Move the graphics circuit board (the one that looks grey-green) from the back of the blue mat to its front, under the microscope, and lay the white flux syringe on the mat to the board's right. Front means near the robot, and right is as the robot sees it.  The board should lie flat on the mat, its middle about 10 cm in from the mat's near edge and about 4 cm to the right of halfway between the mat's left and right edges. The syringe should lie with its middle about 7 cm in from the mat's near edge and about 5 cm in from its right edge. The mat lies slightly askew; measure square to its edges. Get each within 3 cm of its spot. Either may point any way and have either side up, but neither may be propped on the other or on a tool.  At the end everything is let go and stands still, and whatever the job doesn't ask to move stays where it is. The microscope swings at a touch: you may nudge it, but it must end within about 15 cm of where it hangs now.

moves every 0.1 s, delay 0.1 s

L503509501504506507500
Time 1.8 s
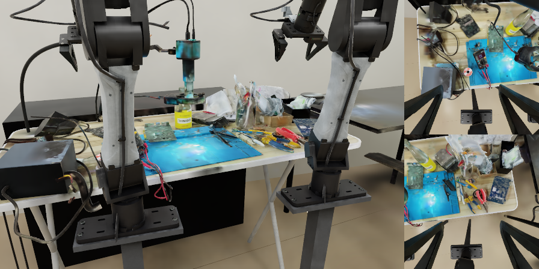C520 R567517477490587548597498523098 L430522443490587548596495528098

L506519502508511515500
L512527503512517525493
L512522508518521534493
L510519512520520539492
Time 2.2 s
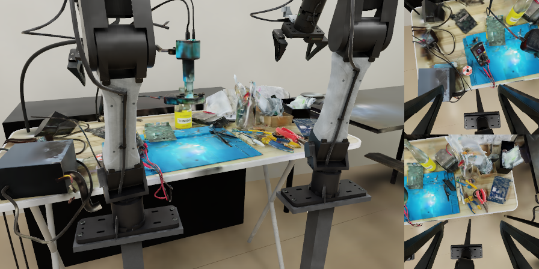C520 R567517477490587548597498523098 L436533441488585551599504516094

L507517514520517542495
L511517514519515541492
L515518514518513539494
L521515516519513536492
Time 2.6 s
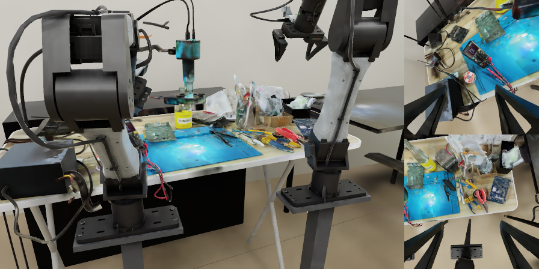C520 R567517477490587548597498523098 L447546440476571566592538492084

L525512519520512535495
L531507527522513532492
L537501532524514530495
L541494541526515529492
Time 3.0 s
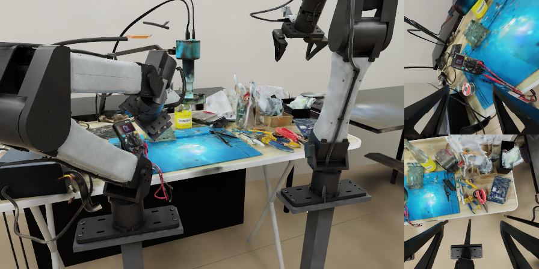C520 R567517477490587548597498523098 L462559443475554580569568476075

L546489548527516528494
L540493558524517529492
L537495567521518530495
L525507575514516528495
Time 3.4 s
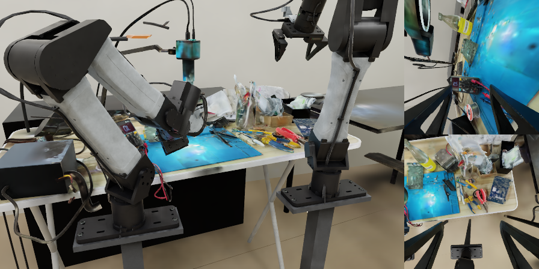C520 R567517477490587548597498523098 L476569453478540589538587470065

L515518582508514526500
L505517579505510518500
L502501573508507508500
L502487555510505501500
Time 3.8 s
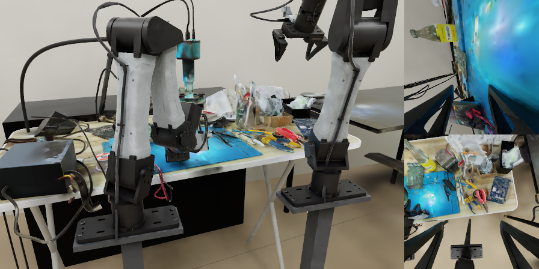C520 R567517477490587548597498523098 L478585473475539589511592462061

L498495540506503500500
L498499529505502500500
L497500524505501499500
L498503518504501499500
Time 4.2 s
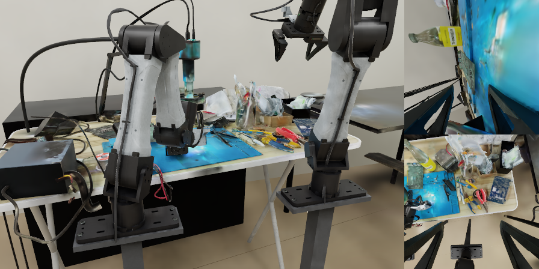C520 R567517477490587548597498523098 L476585485476535590509594466061

L498506513502501499500
L499506508
L499506504
L499506502
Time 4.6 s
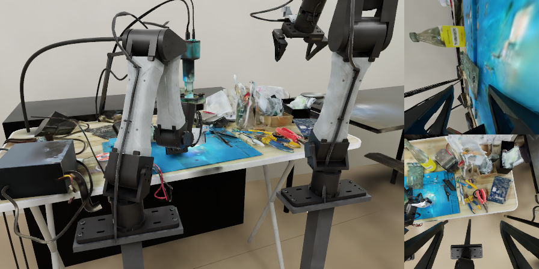C520 R567517477490587548597498523098 L476585488476532591511595469061

L499507502
L500507502
L500506502
L500506501
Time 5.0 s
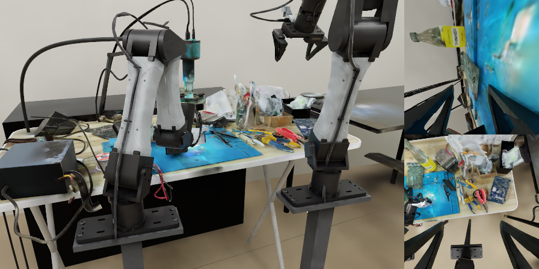C520 R567517477490587548597498523098 L476585489476532592511595470061

L500506500
L500506499
L500506499
L500506499
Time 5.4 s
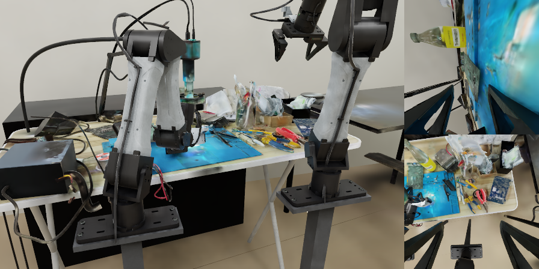C520 R567517477490587548597498523098 L476585489477531592511595471061

L500506499
L500506498
L500506498
L500506498
L500506498497499501500
L500505498497498501500
L499505497497498501500
L499505497497498501500
L498504503498498501500
L496503509
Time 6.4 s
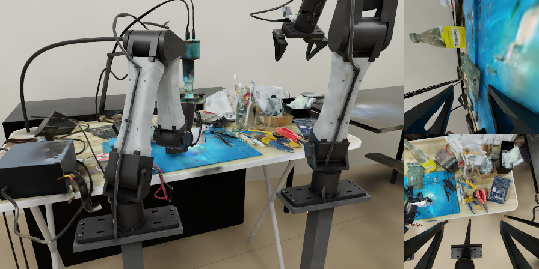C520 R567517477490587548597498523098 L476585490476531592510595470061

L494503515
L493503517
L492504517
L492504516
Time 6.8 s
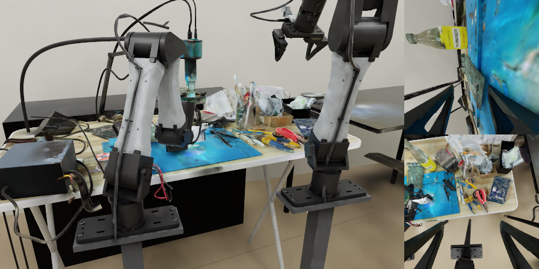C520 R567517477490587548597498523098 L475585495475531592511595471060

L494504510
L495504505
L496501501498500501488
L496499501498500501488
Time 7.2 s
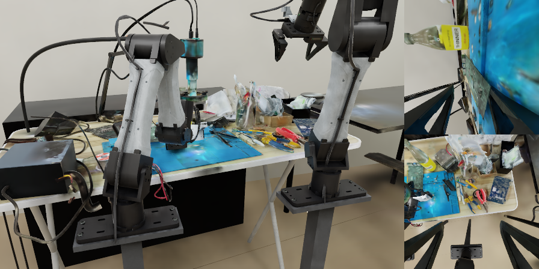C520 R567517477490587548597498523098 L474585498475532592511595470058

L496496500500499501475
L497492499503498502481
L498487500507498502472
L499483500509498502481
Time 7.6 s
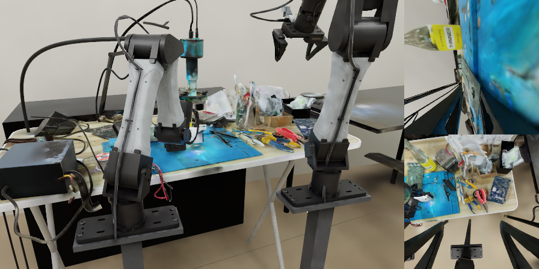C520 R567517477490587548597498523098 L474588497476535590509594466026

L499482499511498502478
L499481498512498502487
L499478497512498502492
L499478495510498503493
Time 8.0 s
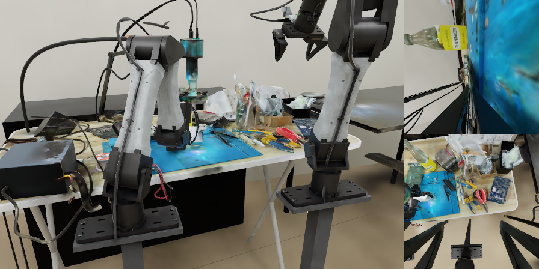C520 R567517477490587548597498523098 L474586498476529593508596472007

L498482495508498502494
L498484496506497502495
L499485497506497501495
L499485498506497501495
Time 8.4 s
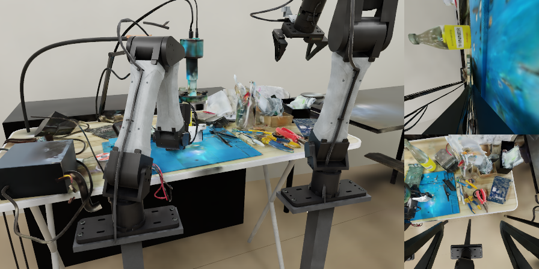C520 R567517477490587548597498523098 L474584497476526594507597475006

L499485498506497501495
L499485498506497501495
L499487498505497501495
L498488499504498500495
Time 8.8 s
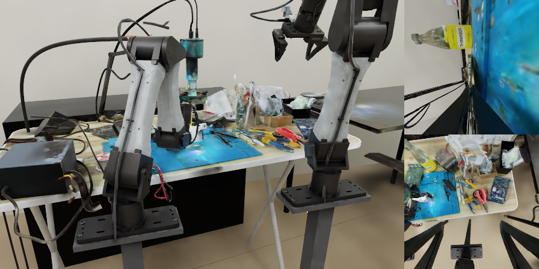C520 R567517477490587548597498523098 L474584496475525594507597476005

L498489501504498499495
L498489502504499499495
L499489502504499499495
L500489503504500499495
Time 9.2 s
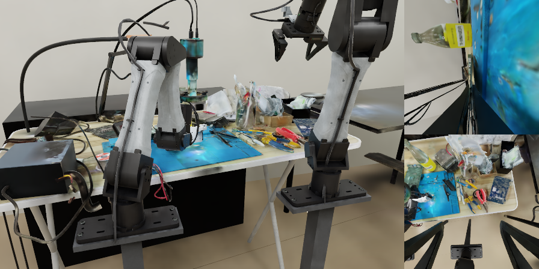C520 R567517477490587548597498523098 L473584496474524593506597476005

L500490503504500499495
L501490503504500498495
L502490503504501498495
L502490503504501498495
L501491502503500499495
